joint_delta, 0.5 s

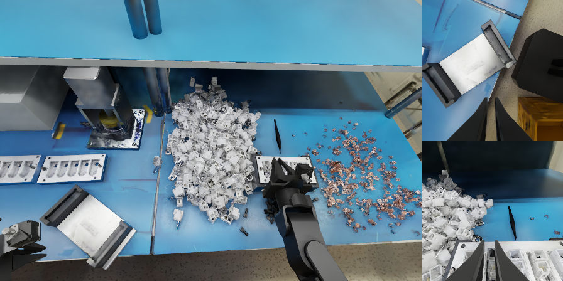R joints -31 27 36 -65 -44 -19 2, 635 -301 79, 98 -5 -21, -5 -100 -3, 12. L joints 56 -47 -65 88 67 -34 -68, 452 205 133, 11 -32 -94, -94 -34 0, 9. Camera 432 -68 553, 50 -10 -86, -7 -99 8

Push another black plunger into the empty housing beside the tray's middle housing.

R504496504489501502507499 L500500500500500500500501
